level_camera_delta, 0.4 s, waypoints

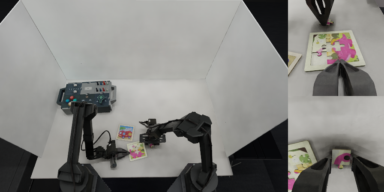R 62 1000 324, -2 100 1, 100 2 2, 27. L -80 1005 269, 92 36 14, 15 0 -99, 0. Camera 1018, 1 83 56, 100 -2 0

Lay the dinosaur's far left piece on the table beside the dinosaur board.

R506508498499500499493 L497516501498499506500
